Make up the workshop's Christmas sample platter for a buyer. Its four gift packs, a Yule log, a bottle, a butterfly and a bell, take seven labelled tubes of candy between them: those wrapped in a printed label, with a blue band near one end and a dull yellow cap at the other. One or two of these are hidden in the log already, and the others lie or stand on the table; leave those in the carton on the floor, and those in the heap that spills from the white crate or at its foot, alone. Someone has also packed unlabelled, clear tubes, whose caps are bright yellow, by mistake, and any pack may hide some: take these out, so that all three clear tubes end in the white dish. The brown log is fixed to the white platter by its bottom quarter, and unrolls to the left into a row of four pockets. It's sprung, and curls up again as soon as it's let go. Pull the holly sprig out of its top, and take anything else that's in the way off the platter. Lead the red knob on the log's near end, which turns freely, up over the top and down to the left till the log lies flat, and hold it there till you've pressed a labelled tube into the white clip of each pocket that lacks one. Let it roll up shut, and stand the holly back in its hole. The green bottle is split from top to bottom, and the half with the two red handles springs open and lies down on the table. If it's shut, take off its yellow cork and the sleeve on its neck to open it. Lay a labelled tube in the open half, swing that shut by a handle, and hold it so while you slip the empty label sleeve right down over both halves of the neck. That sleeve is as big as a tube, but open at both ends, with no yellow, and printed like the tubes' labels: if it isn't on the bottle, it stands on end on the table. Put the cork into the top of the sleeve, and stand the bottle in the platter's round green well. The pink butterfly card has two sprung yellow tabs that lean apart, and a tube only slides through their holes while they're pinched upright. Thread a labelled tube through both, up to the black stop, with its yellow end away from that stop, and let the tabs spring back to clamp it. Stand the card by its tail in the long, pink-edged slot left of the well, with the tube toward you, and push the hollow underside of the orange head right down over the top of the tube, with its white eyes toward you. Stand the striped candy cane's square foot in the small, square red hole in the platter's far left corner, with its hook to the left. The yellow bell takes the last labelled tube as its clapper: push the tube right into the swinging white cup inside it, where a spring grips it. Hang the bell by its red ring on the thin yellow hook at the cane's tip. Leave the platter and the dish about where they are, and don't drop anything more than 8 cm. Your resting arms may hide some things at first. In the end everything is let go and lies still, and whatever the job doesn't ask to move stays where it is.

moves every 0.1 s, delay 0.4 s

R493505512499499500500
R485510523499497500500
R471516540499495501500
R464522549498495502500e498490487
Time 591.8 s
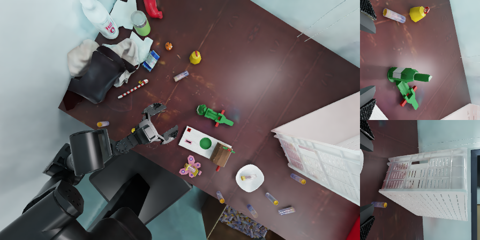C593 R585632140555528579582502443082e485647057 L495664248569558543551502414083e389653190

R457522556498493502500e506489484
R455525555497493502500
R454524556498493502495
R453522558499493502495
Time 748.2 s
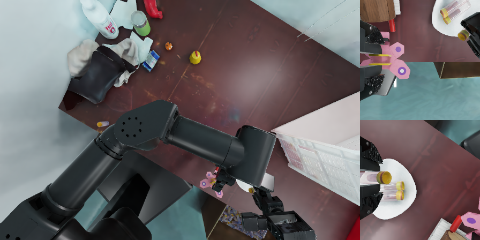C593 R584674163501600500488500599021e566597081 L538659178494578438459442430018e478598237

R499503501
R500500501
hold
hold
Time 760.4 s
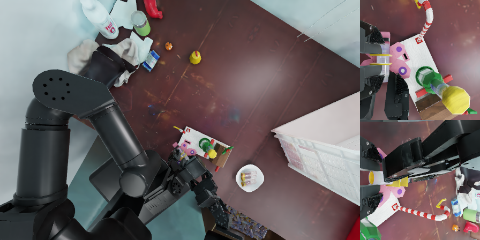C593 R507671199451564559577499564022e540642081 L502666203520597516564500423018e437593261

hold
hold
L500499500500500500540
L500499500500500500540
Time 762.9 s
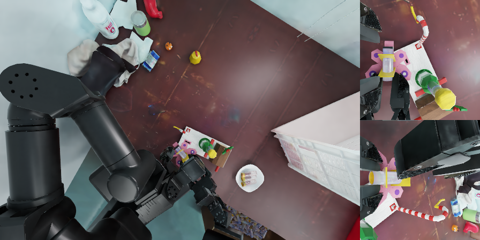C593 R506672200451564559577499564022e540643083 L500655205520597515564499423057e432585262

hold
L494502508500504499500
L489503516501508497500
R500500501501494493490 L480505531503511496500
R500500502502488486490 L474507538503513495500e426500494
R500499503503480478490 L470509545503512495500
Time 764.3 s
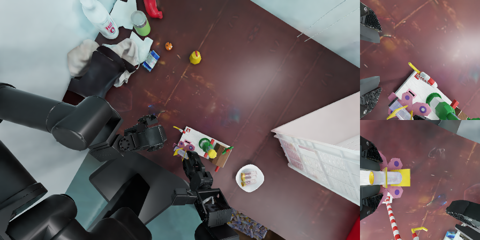C593 R507670203469584545525462589022e557626098 L479660234539592510529498404057e381587251

R502498507503473468490
R503498507503474469490
R503499506503474469490
R503500506503474469490e498482523
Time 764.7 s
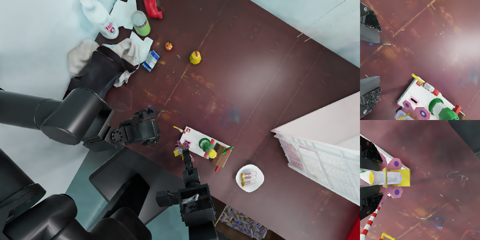C593 R507669206493590542470458586022e563614112 L477660238541591510525499403057e376588247

R503503505502475470490e496484522
R502505503501482478490
R502505502501488484490
R501504501501494492490
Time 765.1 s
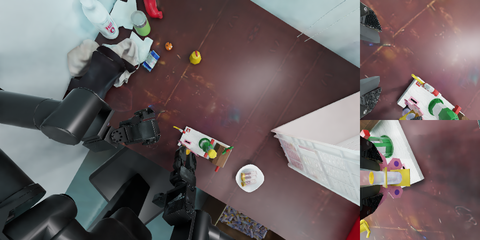C593 R508668209516585549426477563022e563604123 L477660239541591511525500403057e376588247

R501502500
hold
hold
hold
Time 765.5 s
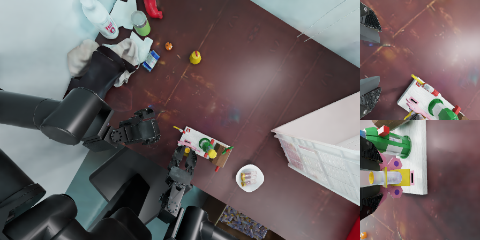C593 R508669211527578557410500543022e562600129 L477660239541591511525500403057e376588247

hold
R499500501500501501490
R499501501500502501490
R498503501
R499506500
R500505499
R499506499
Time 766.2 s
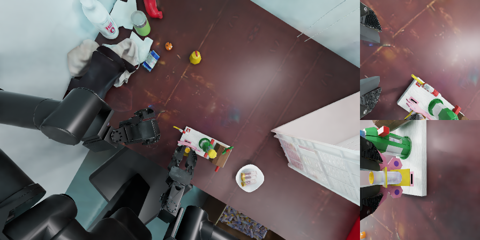C593 R508670211527578557409501542022e562599130 L477660239541591511525500403057e376588247

R499506500
R499508499
R499507499
R499508499
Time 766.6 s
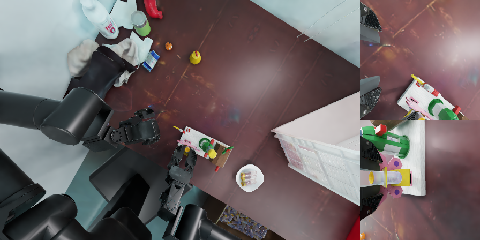C593 R508671211528577557410500544022e562601130 L477660239541591511525500403057e376588247

R499508499
R499506499
R499503499
hold
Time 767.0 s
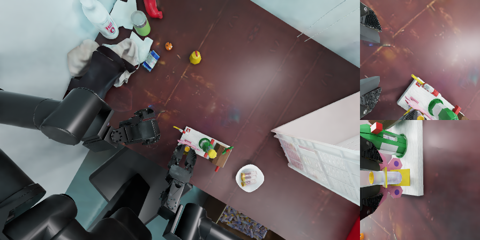C593 R508673211528577557410500544022e561602130 L477660239541591511525500403057e376588247

hold
R499501500499500500514 L502503515501506505500
R499501500499500500514 L503506529502513509500
R500500500500500500512 L508507551504516511500
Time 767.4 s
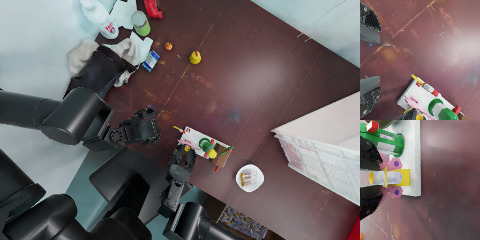C593 R508674211528577557410500544022e561603130 L477660239541591511525500403057e376588247

R501499500500500500506 L508508561504517512500
L508506561505515511500
L507505553504513510500
R497490496 L506505547503512509500
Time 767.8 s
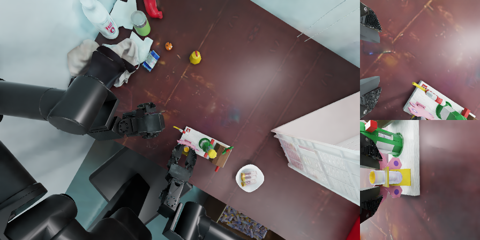C593 R508675211528578556410500543031e561603130 L477662246534594507512502401057e384585252

R495480491 L505506545503512509500
R494474490 L504507549504513510495
R495473490 L505508554504514510495
R497471488 L505510563504517512493
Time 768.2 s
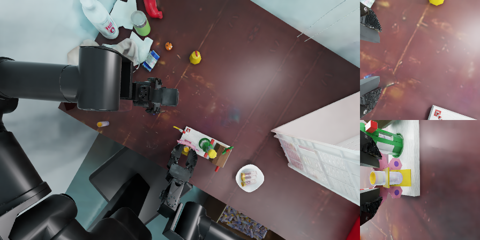C593 R508674210528578556410501544035e561602130 L480665269521598505489507401057e398581258

R498468487 L504512570505518514495e540499505
R520466484 L503515573505519515494e546507504
R541465483 L503521569504519515500
R559469484 L502527560504517514500
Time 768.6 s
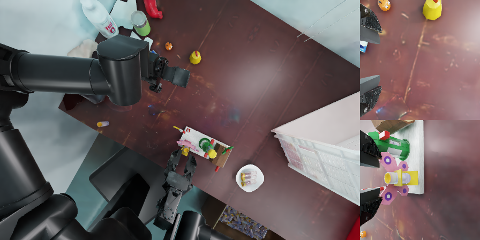C593 R506665206528578556410501544035e563598128 L483667289509599505468508406054e409578261

R563475487 L501532551504515513500
R565479487 L499533531502511510500
R564480488e494489439 L497532515501507507500
R549483491e494496458 L497519505501503503500
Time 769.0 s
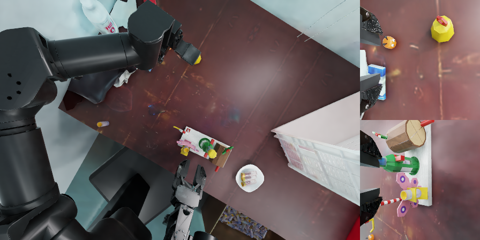C593 R517653199527579555410500543035e568588114 L486672318492599512442505419048e427580262

R534486494 L498508501
R515493497
R507497500
hold
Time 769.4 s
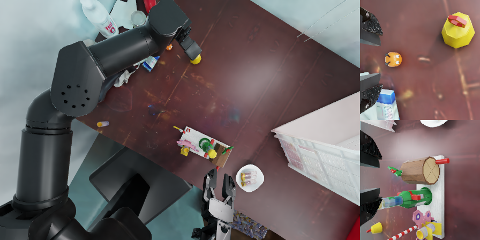C593 R539646194527578556409501542035e569580089 L486682329483597516431500428047e442589260

hold
hold
L500511501500499501500
L500521501
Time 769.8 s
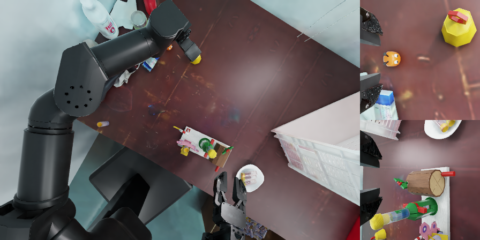C593 R547643193528578556410501544035e568579083 L486684329483597517430500428047e443591259

L501527497
L501525497
L501515498
L501506498
L501501499500499500475
L502501498499499500475
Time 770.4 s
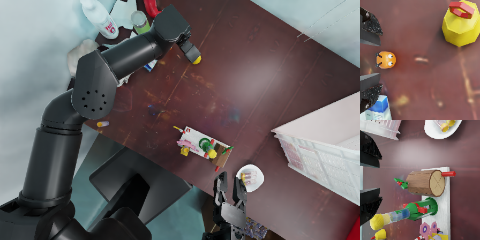C593 R547643193528578556410500544035e568579083 L485690330482597517431500428047e446595258

L502501498499500500480
L500501499500500500492
L500501499500500500493
L500500499500500500493
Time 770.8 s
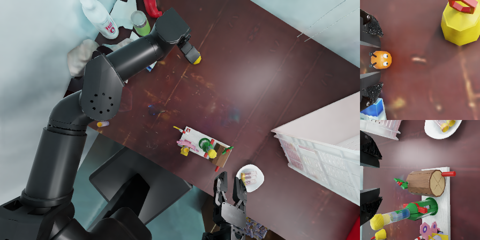C593 R547643193528578556410500544035e568579083 L485694330481597517431499427036e448598257

L500500499500500500493
hold
hold
hold
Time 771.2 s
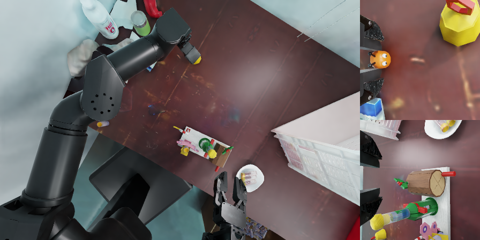C593 R547643193528578556410500544035e568579083 L486694330481597517432499427030e449598256

hold
hold
hold
L500489500
L500479500
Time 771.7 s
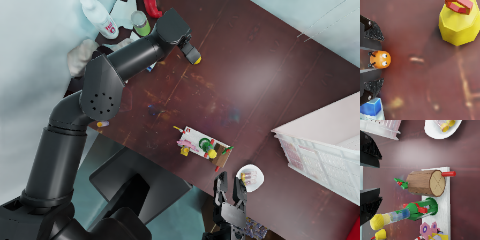C593 R547643193528578556410500544035e568579083 L486694329481597517432499427030e448598257

L502461495500504500490
L503451488501508500490
L506442476501511499490
L508439467501512499490
L510441459501513499490
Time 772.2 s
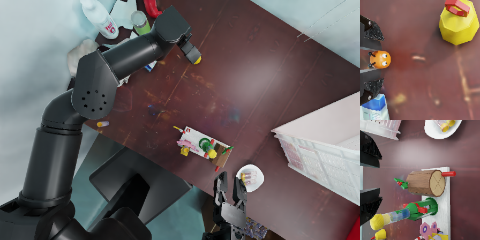C593 R547643193528578556410500544035e568579083 L486689328481597516431498428030e445593258

L510444455502514499490e463475500
L510450451502515499490e467482498
L513453448501515498490
L513458443501516498490
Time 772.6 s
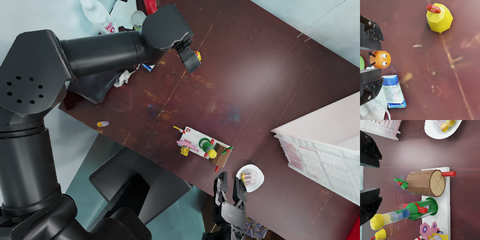C593 R547643193528578556410500544035e568579083 L487671319483597519422498437030e432578262

L513462442502516498490
L512469438501517499490
L513474437501517499490
L513482434501518499490
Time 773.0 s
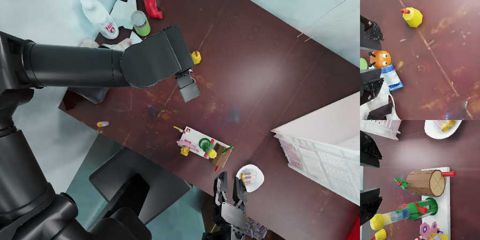C593 R547643193528578556410500544035e568579083 L491650295488597523410499457030e419569261

L513488432502518499490
L512497432502518500490
L513503432501519500490
L512513432501519500490
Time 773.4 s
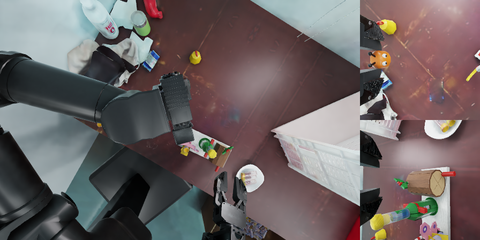C593 R547643193528578556410500544035e568579083 L495640273494596526403500477030e416564259

L511520434501518500490
L509530437501518500490
L510536440501517500490
L508543449501516501490
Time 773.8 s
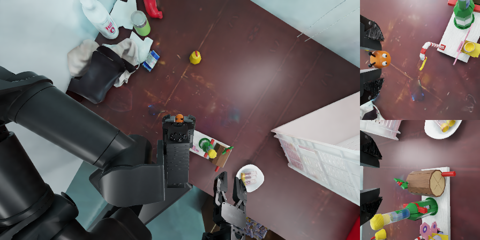C593 R547643193528578556410500544035e568579083 L501639242502596529400501505030e426559257

L507548457500515501490e551525486
L503542475500510501490e533523491
L500533487500507501490
L501516497
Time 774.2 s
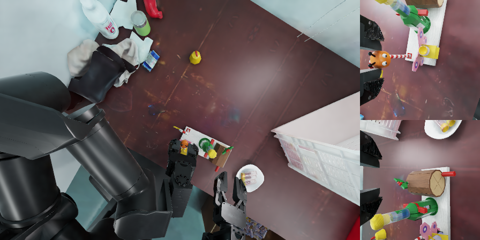C593 R547643193528578556410500544035e568579083 L505650221509595529403501526030e444559255

L500505500
L502500501
L503500501
L503500501
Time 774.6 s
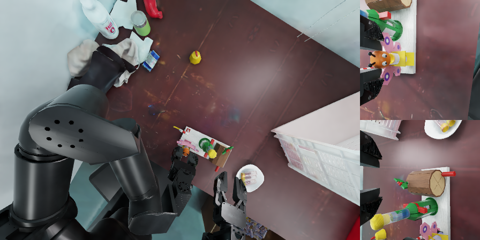C593 R547643193528578556410500544035e568579083 L507666209513595527409500542030e459567250

L502499500
hold
hold
L501500499502499500490
L502501498503499499490
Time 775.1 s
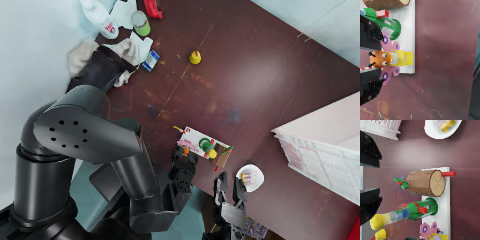C593 R547643193528578556410500544035e568579083 L507667209513595527409500542030e460568250

L501504498
L500507500
L499508501
L500507501
L500507501
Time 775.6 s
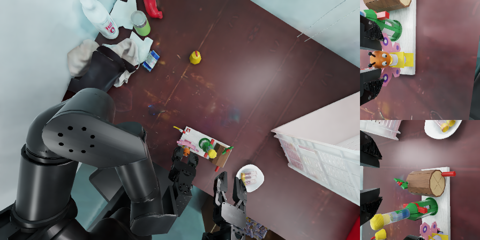C593 R547643193528578556410500544035e568579083 L508667208513595530409500542030e462568249

L500508501
L499508502
L500500500
L500500500500500500490
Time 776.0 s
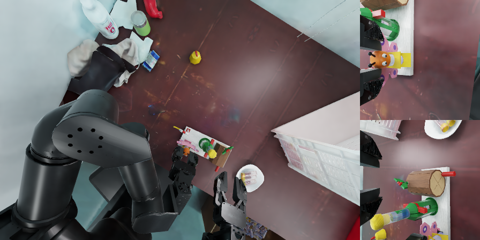C593 R547643193528578556410500544035e568579083 L508670208513595530409500542030e464570248

L503499500
hold
hold
L498502501
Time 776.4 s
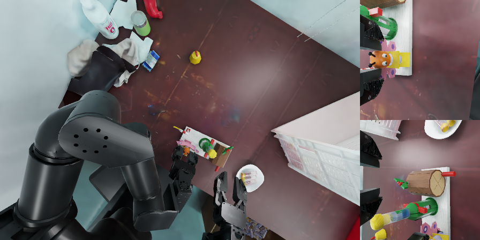C593 R547643193528578556410500544035e568579083 L508671208514595530409500542030e464571248

L498504502
L497505502501499501490
L497505502
L499503501
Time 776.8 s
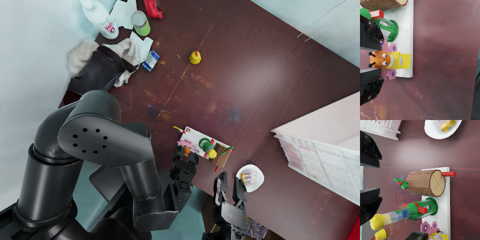C593 R547643193528578556410500544035e568579083 L508671208514594529409501542030e464570248

L500502500
hold
hold
hold
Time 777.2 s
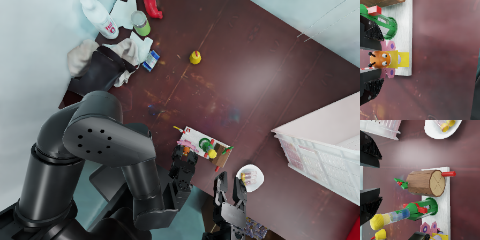C593 R547643193528578556410500544035e568579083 L507673209514594530409500541030e465571248

hold
L500501501
L500503501
L500502501
hold
L500500500
hold
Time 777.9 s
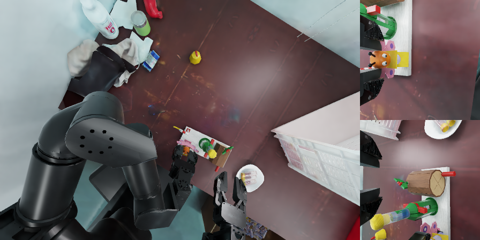C593 R547643193528578556410500544035e568579083 L507673209514594530409500541030e465571248

L500499500
L499498500
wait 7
L500500500500500500514
L500500500500500500513
L500500500500500500510
hold
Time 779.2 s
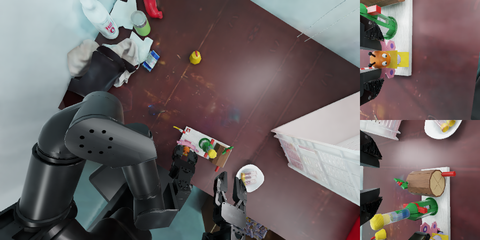C593 R547643193528578556410500544035e568579083 L507673209514594530409500541030e465571248

hold
hold
L499489498
L498479496
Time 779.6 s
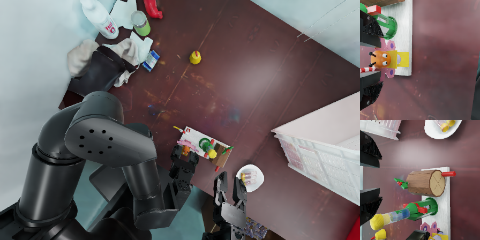C593 R547643193528578556410500544035e568579083 L507673209514594530409500541040e465571248

L500472494
L500472494
L500468497496498498500
L499465499493496497500
L501462517484490495500
